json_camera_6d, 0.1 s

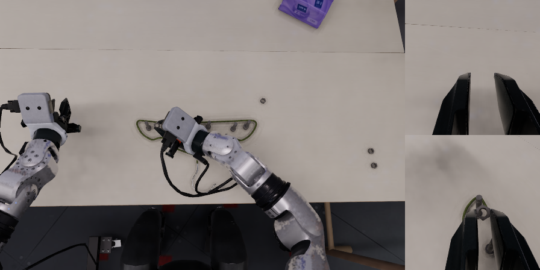R -94 -19 671, -80 -29 52, 46 -85 25, 12. L -309 -69 650, -11 -72 68, 99 -8 7, 22. Camera 719, 5 -25 -97
{"right": {"position": [-0.094, -0.019, 0.671], "rotation": [-0.370, -0.446, -0.815, 0.465, -0.848, 0.254], "gripper": 0.012}, "left": {"position": [-0.309, -0.069, 0.650], "rotation": [-0.008, -0.688, -0.726, 0.994, -0.084, 0.069], "gripper": 0.022}}

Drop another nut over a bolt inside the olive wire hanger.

{"right": {"position": [-0.102, -0.021, 0.674], "rotation": [-0.368, -0.446, -0.816, 0.465, -0.848, 0.254], "gripper": 0.000}, "left": {"position": [-0.309, -0.070, 0.650], "rotation": [-0.006, -0.687, -0.727, 0.994, -0.083, 0.071], "gripper": 0.022}}
